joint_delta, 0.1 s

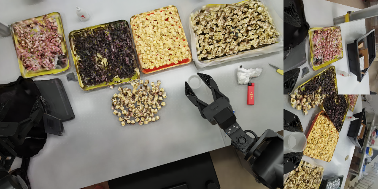R joints 27 -44 21 -110 -19 -2 -16, 383 -228 86, 88 22 -41, 32 -93 19, 42. L joints 7 7 19 -116 -13 47 -42, 482 326 129, 78 -23 -59, -27 -96 1, 92. Camera 306 -77 861, 10 4 -99, -28 -96 -7

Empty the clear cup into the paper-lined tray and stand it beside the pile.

R493582529589468428532489
